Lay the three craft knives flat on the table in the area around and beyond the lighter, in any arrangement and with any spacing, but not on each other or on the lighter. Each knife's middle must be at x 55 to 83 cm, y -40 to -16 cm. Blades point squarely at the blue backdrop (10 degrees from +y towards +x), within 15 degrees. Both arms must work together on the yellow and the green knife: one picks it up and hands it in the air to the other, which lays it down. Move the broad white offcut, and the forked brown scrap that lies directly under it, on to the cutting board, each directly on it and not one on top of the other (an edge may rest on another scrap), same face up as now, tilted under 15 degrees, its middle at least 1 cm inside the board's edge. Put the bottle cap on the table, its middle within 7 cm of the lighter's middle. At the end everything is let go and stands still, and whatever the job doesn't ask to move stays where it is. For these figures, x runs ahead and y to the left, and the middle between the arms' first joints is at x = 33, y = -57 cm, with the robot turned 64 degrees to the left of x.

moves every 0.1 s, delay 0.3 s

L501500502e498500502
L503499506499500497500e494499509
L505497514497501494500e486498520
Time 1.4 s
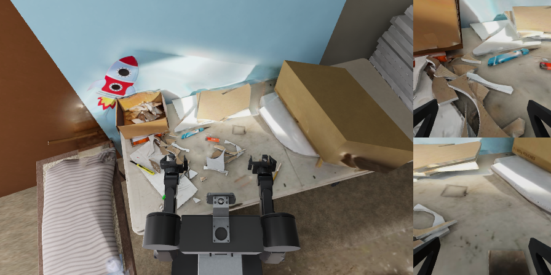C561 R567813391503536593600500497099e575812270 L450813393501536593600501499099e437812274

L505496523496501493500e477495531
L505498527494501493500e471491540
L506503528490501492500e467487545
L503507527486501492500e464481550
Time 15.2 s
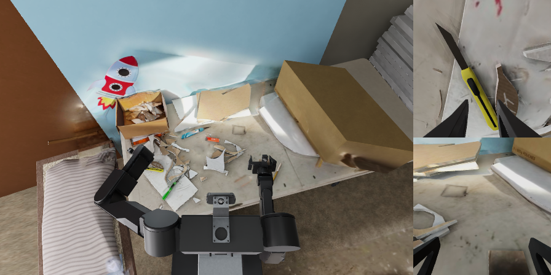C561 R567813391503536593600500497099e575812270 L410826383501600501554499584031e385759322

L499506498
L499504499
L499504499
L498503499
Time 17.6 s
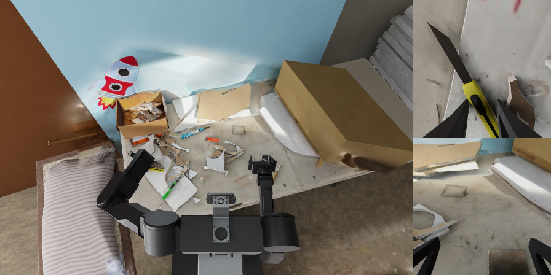C561 R567813391503536593600500497099e575812270 L409833382500600501554499584031e386763320

hold
L500502499
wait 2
L500502499
hold
L500501499500500501475
L500501499500500501475
L502501499500500499486
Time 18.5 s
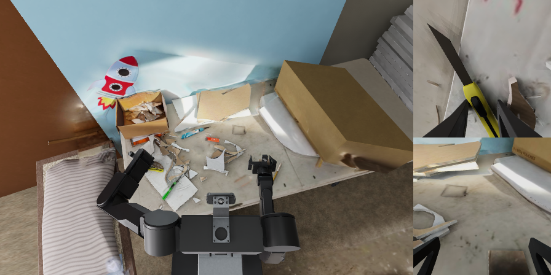C561 R567813391503536593600500497099e575812270 L409833382501600501553499584032e386763320

L503501499500500499491
L503501499499501499491
L504501499499501499491
L503501500
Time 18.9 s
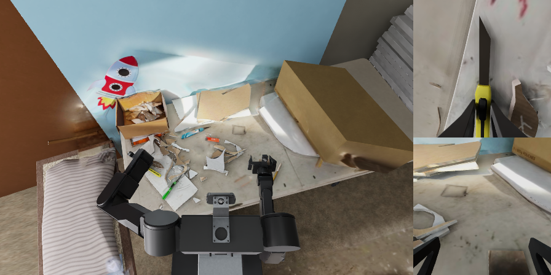C561 R567813391503536593600500497099e575812270 L408833382500600501553499585016e386763320

L503501500
L503501499
L503501499
L503501499
L503501499
L503501499
L503501500
L503501499
L503501499
L503501500
L503501499
L503501500
L503498500
L503495501
L503491501
L503487502
L502489502
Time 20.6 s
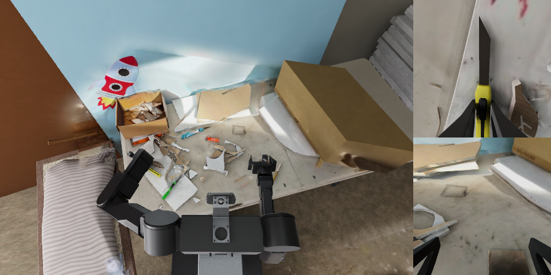C561 R567813391503536593600500497099e575812270 L408833382500600501553500585016e386763320

L501490504
L501490504
L500490504
L500490504
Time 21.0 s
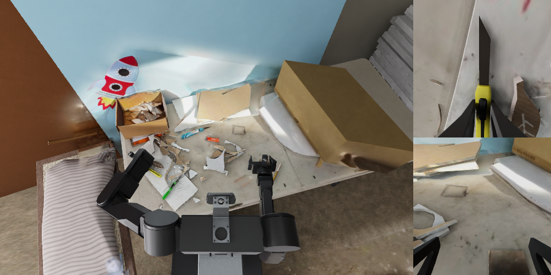C561 R567813391503536593600500497099e575812270 L409833381500600499553501585016e386763321

L500490504
L499492504
L500496502
hold
hold
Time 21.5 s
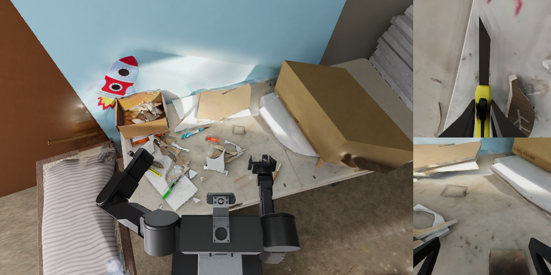C561 R567813391503536593600500497099e575812270 L408831382500600501554500584016e385762321

hold
L500484501
L501470502
L499470506
L514482509505504499490
L530492508506507497490
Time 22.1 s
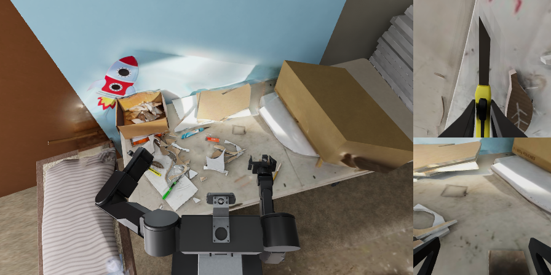C561 R567813391503536593600500497099e575812270 L409826382500600499553500585016e385760321

L540493511508509495490
L544495512508509495490
L542496510507509495490
L541495512507509495490
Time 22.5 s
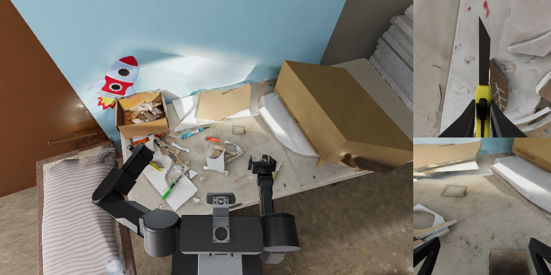C561 R567813391503536593600500497099e575812270 L415818387502600508558492581016e384757323

R492500499499499500495 L539494512508508495490
R485499498498497500495 L539494513508508495490
R478497498498496500500 L540495512508509495490
R469493497499495500490 L539496511507508496490
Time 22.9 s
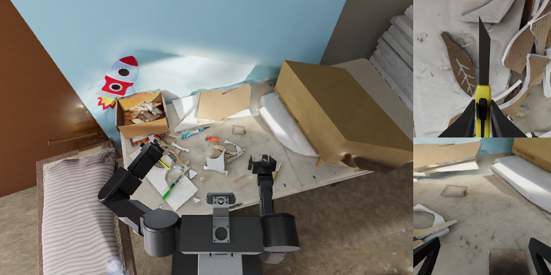C561 R567814391502536593600499498097e575812270 L430815391510598517566481573016e388762326

R460492496498493500490 L539496511507508496490
R455492495497493500495 L539495512508508496490
R471492497499496501500 L525497508505505497490
R470490498500495502491 L525496508501505501490
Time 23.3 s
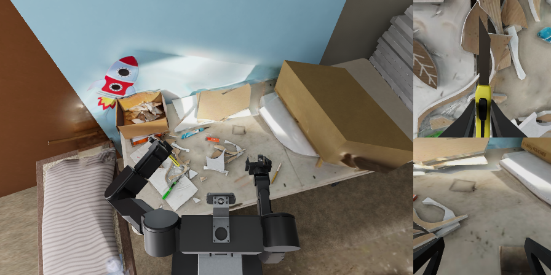C561 R558814389497541591600498504084e573812271 L444813396518595525572470562016e393765329

R467492497498494500491 L529496510499505506490
R457490497498493500495 L539492516499507507490
R468489499500495501500e495501510 L528497511499505504490
R471489499500495501491e498501511 L520500511499503506490
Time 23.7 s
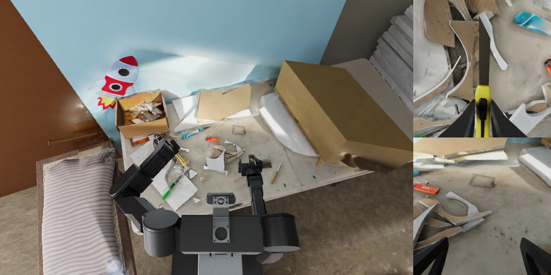C561 R547814387492546588599497511074e569813272 L454811398518595527578469555016e398766334

R467491498498494500491 L522501512497503508490
R462490497498493500494 L536496516497506508490
R473490499500495500500 L528495513500504505490
R470489499499495501490e496500513 L521499512499503506490
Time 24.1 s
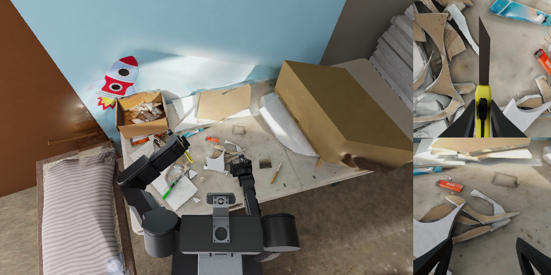C561 R533813386485550585598498519065e566813275 L464809401512597523583478551016e407761345

R467491498498495500490e496500517 L521502511497503508490
R461489498499493500495 L531497516498505509490
R474494498499495500500 L528495513500504505490
R476494498499496501491 L517500510499502505490
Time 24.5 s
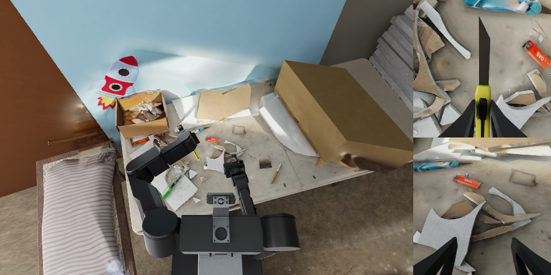C561 R521811385479553582597499526054e564814279 L474808405505598519588487545016e418754355

R478496499498497500491e499499515 L512503508498501505490
R477496500499497500495e501499517 L514500510499502505490
R480497500499495499500 L518497508500503503490
R487501499498497499500 L512500506500501503490
